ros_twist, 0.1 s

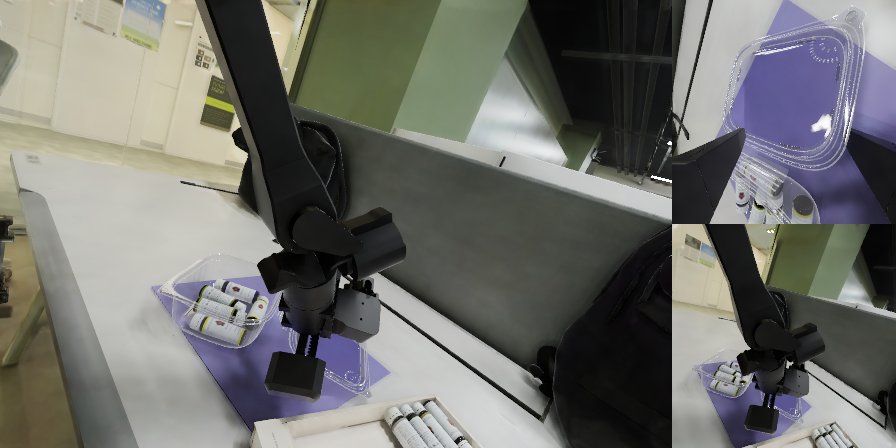R 470 -81 52, 58 23 -78, -56 -59 -58, 86. Camera 129 -321 318, 77 60 -23, 64 -69 34

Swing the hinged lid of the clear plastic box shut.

twist: {linear: {x: 0.005, y: -0.032, z: 0.126}, angular: {x: -0.31, y: -0.65, z: 0.09}}
gripper: {position: 0.086}
